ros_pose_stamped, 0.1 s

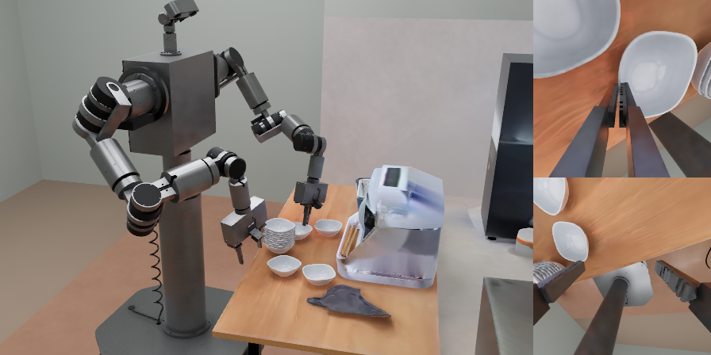R 383 -281 138, 5 23 -97, -33 -92 -23, 78. L 422 177 44, -9 -27 -96, -35 -89 28, 3. Camera 937 -1682 922, -32 88 -34, 94 34 0
right_pose: {position: {x: 0.3832, y: -0.2812, z: 0.1384}, orientation: {x: -0.979, y: 0.169, z: -0.006, w: 0.116}}
right_gripper: {position: 0.0779}
left_pose: {position: {x: 0.4225, y: 0.1771, z: 0.0442}, orientation: {x: 0.973, y: -0.180, z: -0.018, w: 0.142}}
left_gripper: {position: 0.0035}

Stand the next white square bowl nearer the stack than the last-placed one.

right_pose: {position: {x: 0.3832, y: -0.2812, z: 0.1383}, orientation: {x: -0.979, y: 0.169, z: -0.006, w: 0.116}}
right_gripper: {position: 0.0777}
left_pose: {position: {x: 0.4210, y: 0.1764, z: 0.0428}, orientation: {x: 0.973, y: -0.180, z: -0.018, w: 0.142}}
left_gripper: {position: 0.0231}
